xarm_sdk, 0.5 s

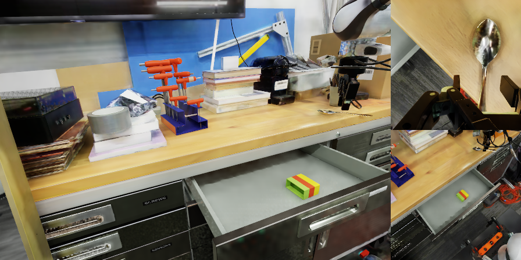R 604 -307 378, 3 1 -100, 76 -65 1, 55. Camera 98 383 576, 91 -23 -34, -27 -96 -8
arm.set_servo_cartesian([603.8, -306.5, 378.2, 179.3, -1.7, 49.8])
arm.set_gripper_position(530)

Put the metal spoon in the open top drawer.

arm.set_servo_cartesian([609.9, -314.1, 370.3, 180.4, 0.0, 47.0])
arm.set_gripper_position(538)
